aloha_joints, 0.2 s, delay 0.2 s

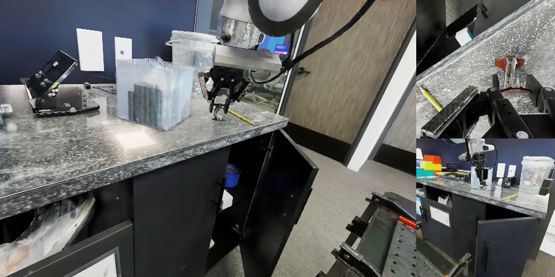R joints 6 37 7 -93 -21 139 55, 725 125 66, 21 -13 -97, 49 87 -1, 38. Camera 337 503 218, 67 -62 -42, -62 -77 14
[0.107, 0.639, 0.118, -1.631, -0.359, 2.434, 0.962, 0.42]

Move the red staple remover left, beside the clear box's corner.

[0.060, 0.619, 0.230, -1.700, -0.378, 2.533, 0.640, 0.01]
